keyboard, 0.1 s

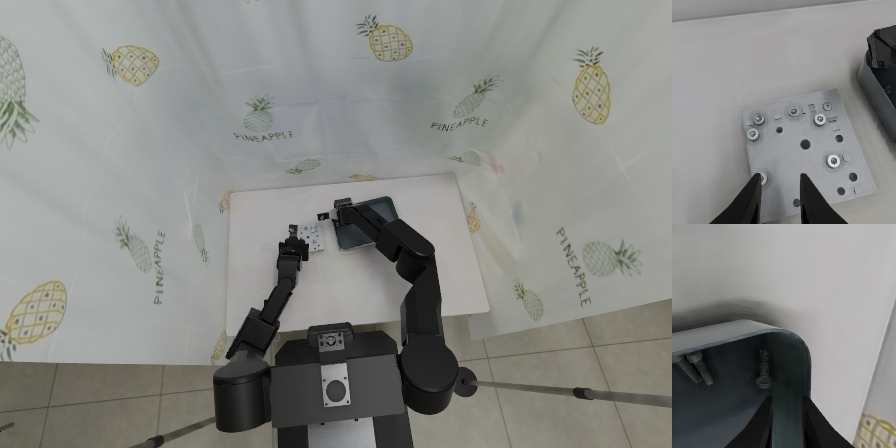R 3 1243 595, -14 86 49, -18 -51 84, 16. L -158 1160 436, 5 67 74, 100 1 -7, 22. Camera 1292, -1 92 40, 100 2 0

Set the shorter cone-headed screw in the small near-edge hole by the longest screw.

R> f1
